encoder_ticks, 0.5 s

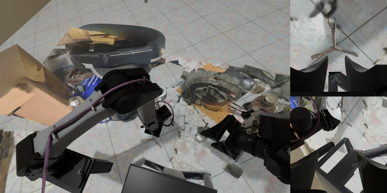R joints 13 130 21 54 -31 45, 227 -146 285, 35 61 -71, -24 -67 -70, 76. L joints -42 170 74 13 -5 -37, 233 95 69, 15 -2 -99, -7 -100 1, 33. Camera 83 -15 821, 43 27 -86, 29 -94 -15
2194,3531,2281,2658,1691,2559,76,1575,3979,2889,2201,1992,1622,33

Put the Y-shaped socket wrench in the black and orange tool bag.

2194,3531,2281,2658,1691,2559,76,1572,4008,2910,2194,1977,1610,34
